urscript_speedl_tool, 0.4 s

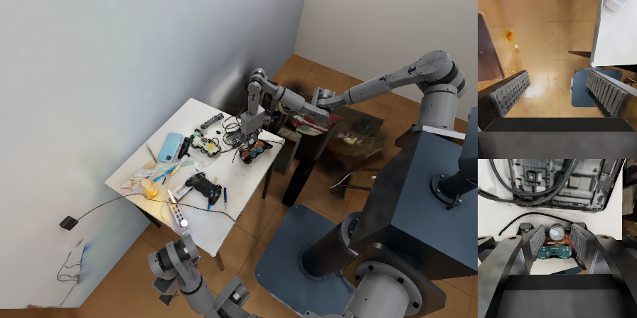R 60 944 655, 1 100 -1, 78 0 62, 40. L -165 857 69, 0 100 0, 55 1 84, 81. Camera 989, 0 86 51, 100 0 0

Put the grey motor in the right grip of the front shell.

speedl(in_tool([-0.004, 0.000, 0.004, 0.00, -0.01, 0.00]), a=5) # right
rq_move(167) # right
speedl(in_tool([0.000, 0.000, 0.000, 0.00, 0.00, 0.00]), a=5) # left
rq_move(0) # left
